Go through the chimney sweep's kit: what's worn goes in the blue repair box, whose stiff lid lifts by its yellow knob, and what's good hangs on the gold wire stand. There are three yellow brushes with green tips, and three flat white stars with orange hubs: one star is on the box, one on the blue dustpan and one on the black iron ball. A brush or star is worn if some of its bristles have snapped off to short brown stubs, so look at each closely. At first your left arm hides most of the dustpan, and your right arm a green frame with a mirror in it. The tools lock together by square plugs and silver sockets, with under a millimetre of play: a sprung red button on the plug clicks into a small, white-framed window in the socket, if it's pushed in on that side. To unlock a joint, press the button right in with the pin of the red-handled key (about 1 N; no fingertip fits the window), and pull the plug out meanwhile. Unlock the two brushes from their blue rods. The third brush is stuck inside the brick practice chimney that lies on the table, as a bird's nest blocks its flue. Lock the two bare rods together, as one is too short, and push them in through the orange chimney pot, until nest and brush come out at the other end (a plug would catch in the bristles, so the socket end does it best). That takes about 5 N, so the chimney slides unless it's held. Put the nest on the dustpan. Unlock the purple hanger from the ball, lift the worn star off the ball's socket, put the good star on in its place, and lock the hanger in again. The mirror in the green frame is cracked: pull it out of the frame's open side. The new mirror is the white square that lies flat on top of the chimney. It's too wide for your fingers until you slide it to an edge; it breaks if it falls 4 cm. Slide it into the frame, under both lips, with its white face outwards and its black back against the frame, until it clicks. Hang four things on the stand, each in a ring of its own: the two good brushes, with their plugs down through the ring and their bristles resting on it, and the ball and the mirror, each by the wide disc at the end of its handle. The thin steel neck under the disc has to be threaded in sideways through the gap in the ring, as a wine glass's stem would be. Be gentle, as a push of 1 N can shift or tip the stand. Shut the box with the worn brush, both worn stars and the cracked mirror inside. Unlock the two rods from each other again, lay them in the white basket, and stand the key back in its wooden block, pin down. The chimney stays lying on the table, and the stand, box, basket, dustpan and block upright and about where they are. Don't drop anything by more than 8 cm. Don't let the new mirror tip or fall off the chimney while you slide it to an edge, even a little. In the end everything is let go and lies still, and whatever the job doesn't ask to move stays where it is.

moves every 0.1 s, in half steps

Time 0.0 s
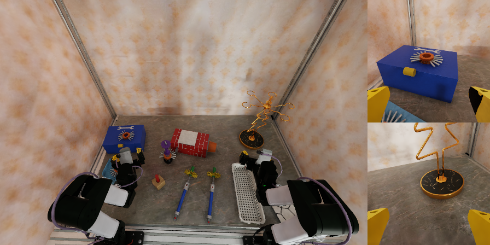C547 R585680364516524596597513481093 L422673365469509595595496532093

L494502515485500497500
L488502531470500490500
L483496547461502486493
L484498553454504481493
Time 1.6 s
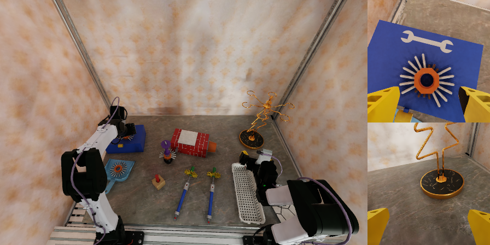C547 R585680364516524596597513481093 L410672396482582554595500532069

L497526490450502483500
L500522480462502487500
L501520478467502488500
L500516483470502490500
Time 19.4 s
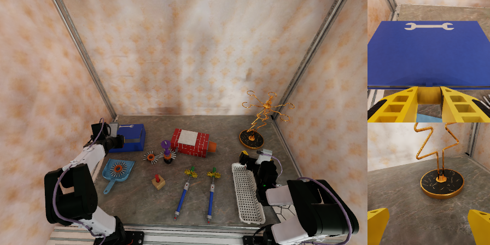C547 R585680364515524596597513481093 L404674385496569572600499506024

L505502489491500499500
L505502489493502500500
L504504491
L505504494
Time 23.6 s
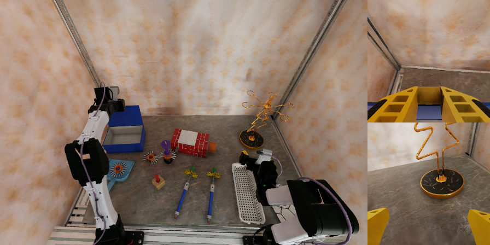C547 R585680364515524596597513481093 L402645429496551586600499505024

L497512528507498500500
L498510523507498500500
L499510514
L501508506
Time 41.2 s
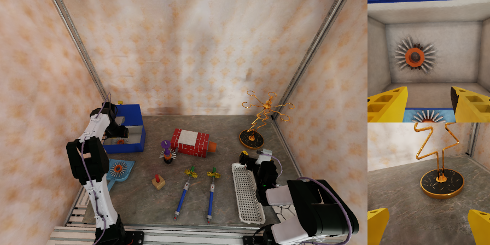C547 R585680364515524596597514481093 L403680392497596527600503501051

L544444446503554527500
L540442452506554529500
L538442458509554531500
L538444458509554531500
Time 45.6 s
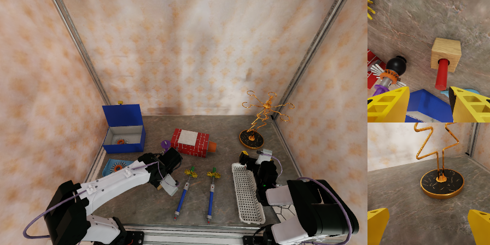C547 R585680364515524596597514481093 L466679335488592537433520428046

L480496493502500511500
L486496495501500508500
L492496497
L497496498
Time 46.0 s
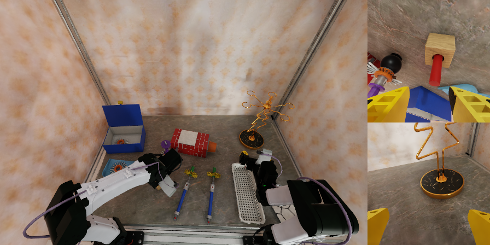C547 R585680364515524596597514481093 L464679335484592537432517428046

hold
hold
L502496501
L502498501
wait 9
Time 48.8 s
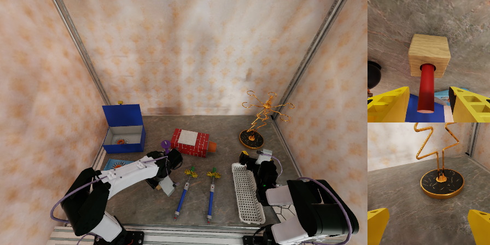C547 R585680364515524596597514481093 L460688336472592526436502423046

L502516507495500504500
L504512508
L504510508
L505510506
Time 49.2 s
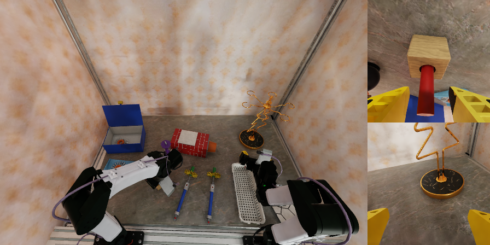C547 R585680364515524596597514481093 L460689336471592525436501423046

L502510507
L504506508
L504500508
L505496506
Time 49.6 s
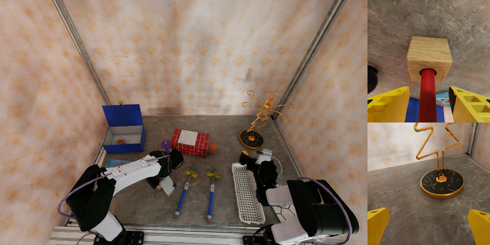C547 R585680364515524596597514481093 L460690337470592524436499423046

L503498502
hold
hold
L501500498498502499460
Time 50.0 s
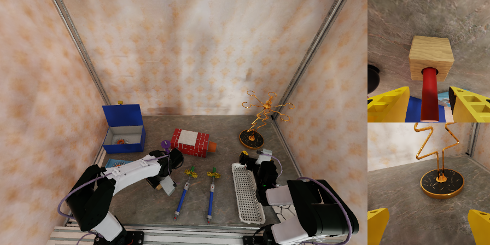C547 R585680364515524596597514481093 L460690337471592524436500423036

L501500498498500499460
L501500498498500499474
L501500498498500499485
L501500498498500499485
L501500498498500499485
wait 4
R500500500486498502494 L496472492
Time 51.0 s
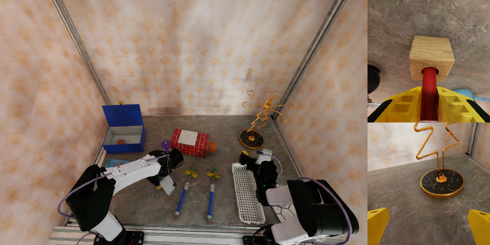C547 R585680364515525596597513481092 L460690337471593524436500423016

R500502500474498506494 L492442487
R499498502472496507500 L491436486
R497504500464496508494 L491420481
R500526493453496510494 L491408479
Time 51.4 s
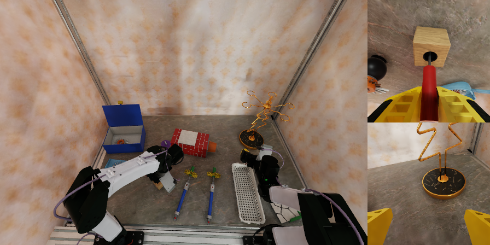C547 R585676365513533593597513482084 L461682338472593525436501423016

R501532488453498510500 L489418477
R496526485456498510494 L516442472499510504490
R491526481456496510494 L540468465500520507490
R489520482457496511500 L563480464501528508490
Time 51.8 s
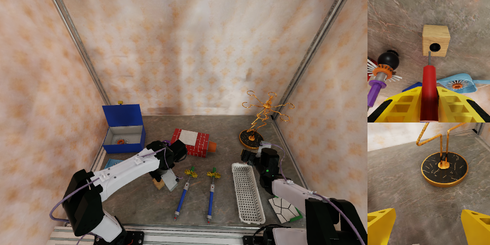C547 R584679365510551585597513481077 L467673336475593528430502429016

R471514482459498512494 L573490471502528507490
R456512475459498512494 L571500477503526510490
R444512472457498511500 L573502481505526511490
R457512474467500508500 L547498487506518509490
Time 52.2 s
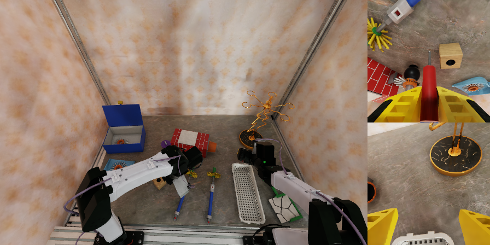C547 R577678364504564577597515483072 L481673333479593531420502441015

R463514473465502507494 L546496491507518510490
R462518470462504505495 L552494493510522510490
R451516472459504505500 L570496492512528511490
R469516475466506502500 L550498489509524511490
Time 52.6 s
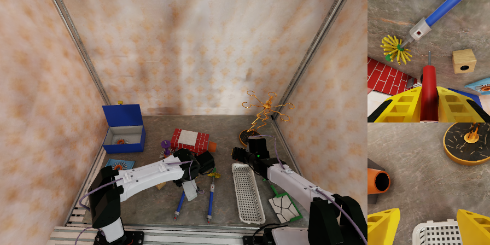C547 R568678363498573568597517484067 L492673331483592535413503450015

R472520470464508501494 L549498494510524510490
R472522467460508501494 L557494497510524510490
R455516470457504501500 L574494497513530509490
R470514473467504498500 L556498494510524510490
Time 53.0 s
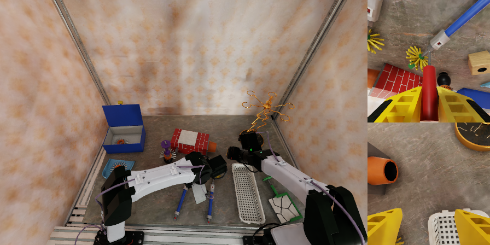C547 R561678361496582557597517482062 L504673330487591539408503462015

R472516467466506500494 L550500492510526510490
R468518462461506499494 L558496495513526509490
R455516467457502501500 L575496495513530509490
R468514469464502501500 L556498494511524508490
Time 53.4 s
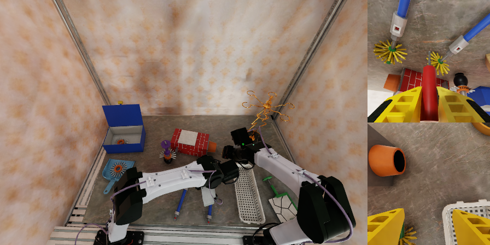C547 R554678360494588546597516481057 L515673328492590543404504474015

R468516462462502502494 L553500492512526511490
R462516457459502502494 L556500494512528511490
R448514459456500503500 L576498494513532509490
R462514460463500503500 L553502492512524511490
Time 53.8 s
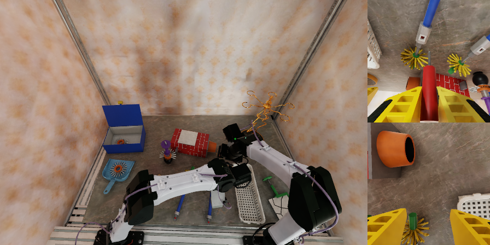C547 R546679359491593535597517480051 L527673327498589546401504487015

R463516456459502502494 L526520494511518513490
R461514455456502503494 L506532499509510511490
R455512457454500501500 L503540502510508510490
R466512455460500501500 L504542501509506509490
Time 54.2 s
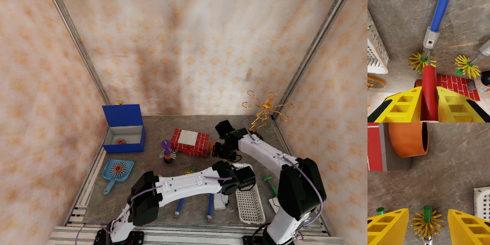C547 R539679359488596524596517479046 L529675326498589546400502492015

R484522451462502497500 L504534501509504509490
R497528453465502494500 L503524500508504506490
R498532459469502492500 L500516500509502504490
R497530463471502492500 L499512502509502504490
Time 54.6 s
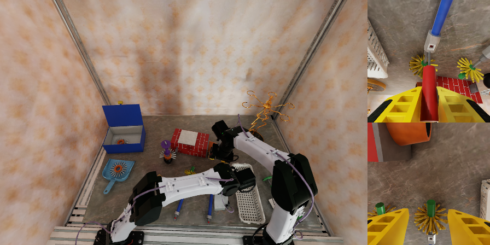C547 R536682356488598514596515478046 L530677327498589546400502493015

R497526463473500493500 L497512500508502506490
R498522466475500494500 L496512499508502506490
R499522467475500494500 L496510499506502505490
R499522467475502494500 L497508500505502504490
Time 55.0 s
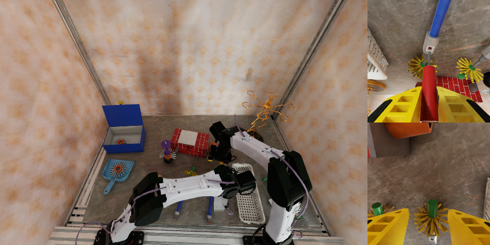C547 R535684356489599510597513478046 L530679326497587549400500494015

R502516467478502493500
R504512468480502493500
R506508468482502494500
R507506470482502494500
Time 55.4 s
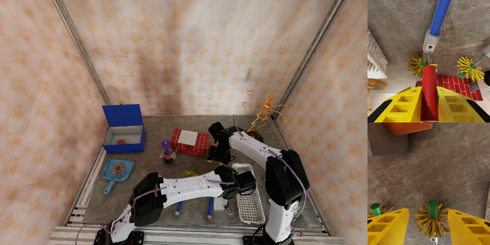C547 R534685355489599508597513477046 L530678327497587550400500495015

R507506470483502493500
R507506470483500493500
R508508471485500494500
R509508474486500495500
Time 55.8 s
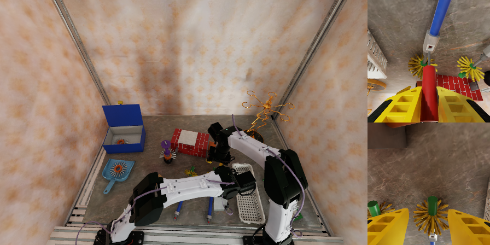C547 R534686353490599504597510477046 L530679327497587550400500495015

R509504481491500496500
R505502489494500498500
R502500497
hold
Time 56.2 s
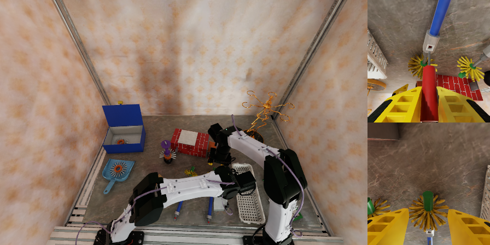C547 R535686351492600500597508476046 L530679327497587550400500495015

hold
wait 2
R495520496497500498500
R490536490491498496500
R488548486489498495500
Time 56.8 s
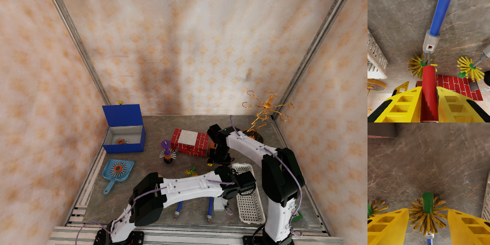C547 R535689351493600497597506476046 L530679327497587550400500495015

R486546485489498495500
R490528490495500496500
R495524494497500498500
R497522498497500498500
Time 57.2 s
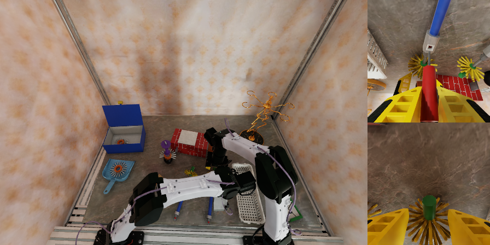C547 R533693349495600492597503477046 L530679327497587550400500495015

R500528497495500496500
R497528498495500496500
R497524498497500498500
R496514499
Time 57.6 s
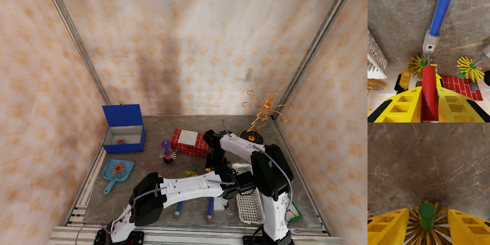C547 R534697348497599489597500477046 L530679327497587550400500495015

R496508502
R495506504
R495506504
R495506504
R495506504
R495504504
R496504505
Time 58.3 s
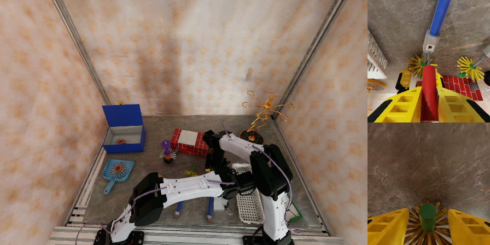C547 R533698348497599488597500477046 L530679327497587550400500495016

R499504504
R500502503
hold
hold
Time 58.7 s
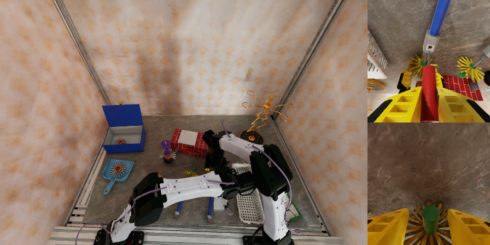C547 R533698349497599490597501477046 L530679327497587550400500495016

R502502497
R502502497
R502502497
R502502497
R502502497
R502502497
R502502497
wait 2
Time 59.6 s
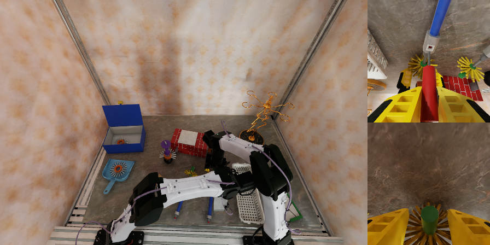C547 R533698348497599489597500477046 L530679327497587550400500495016

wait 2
R502500501502500501500
R500502503506498502500
R500502503509498504500
R498498506514498505500
R497490508519498509500
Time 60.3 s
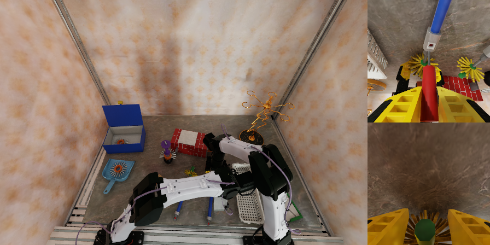C547 R534702347497599489597500477046 L530679327497587550400500495016

R494482508523496509500
R492472511521498508500
R490470517519498509500
R489472519515498506500
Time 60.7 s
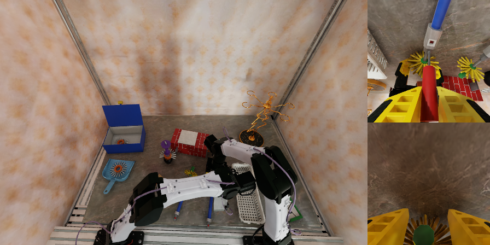C547 R534703346495600494597504477046 L530679327497587550400500495016

R494474515514498505500
R495472514512498504500
R495472511510498503500
R495474511510498503500
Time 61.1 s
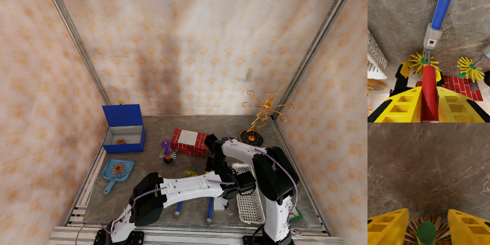C547 R533701347493600496597506478046 L530679327497587550400500495016

R496482509506498502500
R500492507
R502498504
R501500506
R502500504
R502500504
R502500504
R500500503
R499500504
hold
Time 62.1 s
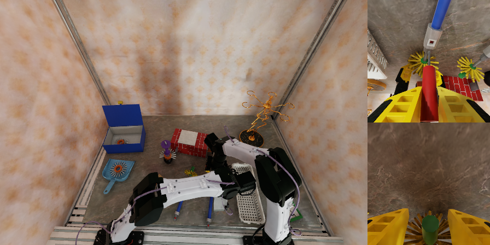C547 R533699348492600499597507478046 L530679327497587550400500495016

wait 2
R502504497
R502504497
R502504497
R501504496
R501504496
R502504497
R502504497498500499461
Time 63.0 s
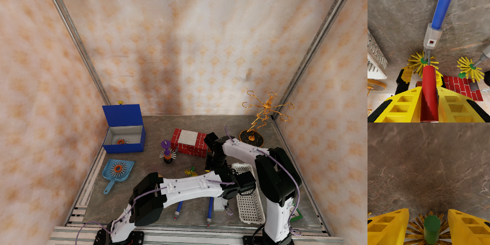C547 R533699348492600499597507479036 L530679327497587550400500495016

R502504497498500499461
R501504496498500499482
R502504497498500499492
R502504497498500499492
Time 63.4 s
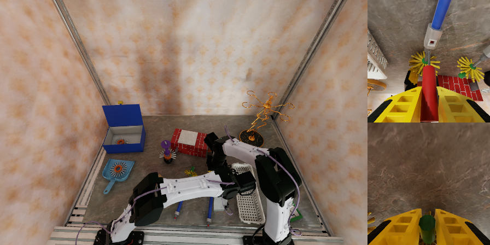C547 R533699348492600499597507479016 L530679327497587550400499495016

R502504497498500499492
R502504497
R502504497
R502504497
R501504498
R501504498
R501502498
R501502498
R501502498
hold
R501502498
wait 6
L498504496
L496508492
L495510486
L501504486
L507496490502498494490
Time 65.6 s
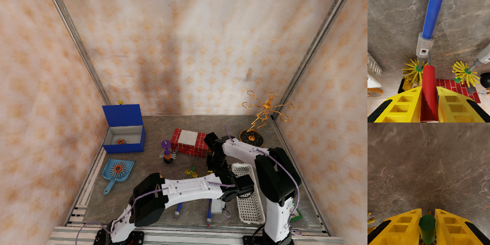C547 R533699348493600499597507479016 L527682325493587549400495495016

L511488495503498490490
L514486498503498490490
L514486498503498490490
L514484498504498488490
L514484498503498490490
L514486498503498490490
